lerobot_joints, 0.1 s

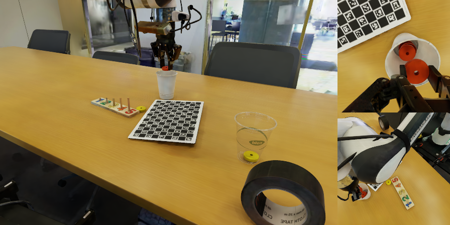R joints -1 51 -1 -57 0 114 13, 802 -21 136, 9 0 -100, 25 97 2, 37. Camera -9 -370 352, 83 35 -43, 39 -92 1
{"j1.pos": -1.0, "j2.pos": 51.4, "j3.pos": -0.9, "j4.pos": -56.9, "j5.pos": 0.2, "j6.pos": 114.1, "j7.pos": 12.8, "grip.pos": 42}

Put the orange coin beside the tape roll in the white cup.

{"j1.pos": -1.1, "j2.pos": 52.6, "j3.pos": -0.9, "j4.pos": -58.8, "j5.pos": 0.2, "j6.pos": 117.7, "j7.pos": 12.6, "grip.pos": 0}
